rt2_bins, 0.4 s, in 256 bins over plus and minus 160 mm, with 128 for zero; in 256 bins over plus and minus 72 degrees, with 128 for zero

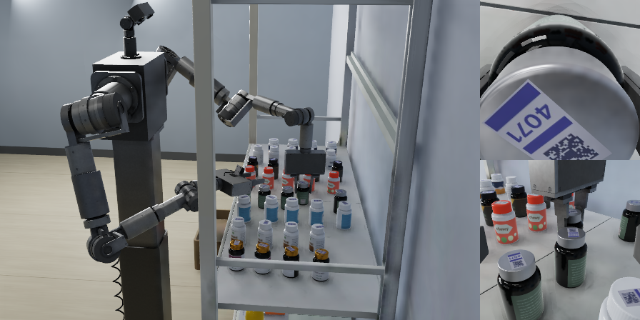R 430 -21 156, 72 68 -11, 69 -73 -1, 68. L 609 118 58, -1 0 -100, 99 11 -1, 49. Camera 558 -1776 867, -10 93 -34, 99 10 0

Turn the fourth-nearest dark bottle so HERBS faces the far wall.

0 128 128 128 128 128 128 38 127 128 140 128 128 128 143
